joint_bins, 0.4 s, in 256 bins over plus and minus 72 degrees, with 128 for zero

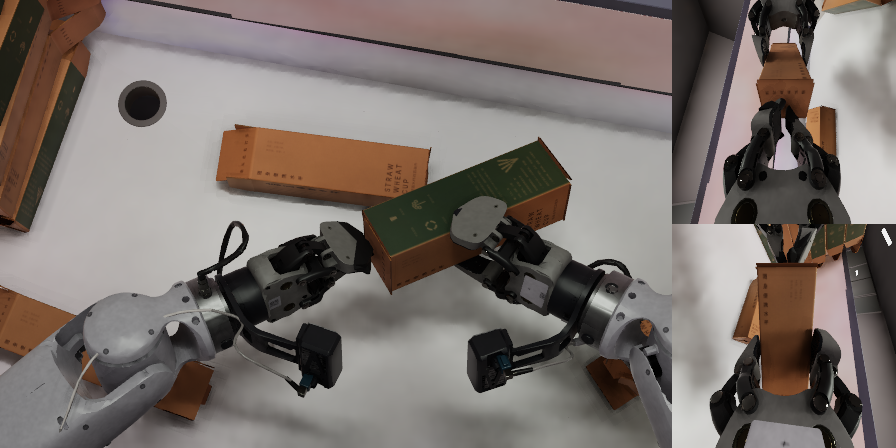R joints -64 -39 55 -97 -126 -20 -39, 430 -102 211, 32 90 -29, 39 15 91, 67. L joints 82 -61 -55 -109 135 -13 11, 399 -6 212, 58 -80 -15, -40 -12 -91, 0. Camera 205 -19 1293, 19 4 -98, 19 -98 0

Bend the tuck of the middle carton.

128 128 128 128 128 128 128 134 152 144 108 104 108 133 122 0
